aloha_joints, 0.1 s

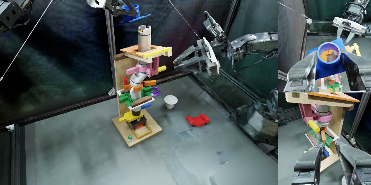R joints -38 -33 49 -100 -12 97, 187 -140 289, 40 87 -31, 91 -42 0, 22. L joints 42 11 -34 -40 63 36, 262 -12 453, 1 -89 -45, -100 -5 8, 43. Camera -225 189 633, 67 -32 -67, -42 -91 1
[0.727, 0.190, -0.601, -0.693, 1.100, 0.630, 0.62, -0.660, -0.584, 0.854, -1.752, -0.215, 1.697, 0.31]

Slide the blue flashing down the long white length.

[0.709, 0.217, -0.664, -0.676, 1.138, 0.621, 0.00, -0.660, -0.584, 0.854, -1.752, -0.215, 1.697, 0.33]
